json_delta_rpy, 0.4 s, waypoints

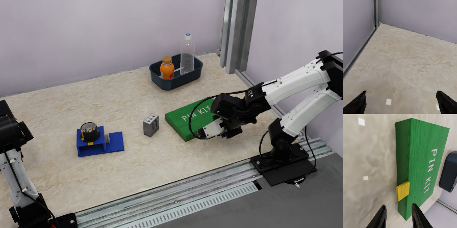R 174 -245 61, 64 11 -76, 75 13 65, 37. L 384 451 82, 92 -1 -40, 9 -97 24, 94. Camera -643 245 909, 72 -27 -64, -36 -93 -1

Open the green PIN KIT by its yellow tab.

{"right": {"position": {"x": 16.0, "y": 5.3, "z": -23.2}, "rotation": {"roll": 0.4, "pitch": 0.4, "yaw": 1.3}, "grip": 0.38}, "left": {"position": {"x": 0.1, "y": -0.1, "z": 0.3}, "rotation": {"roll": 0.0, "pitch": -0.1, "yaw": -0.1}}}
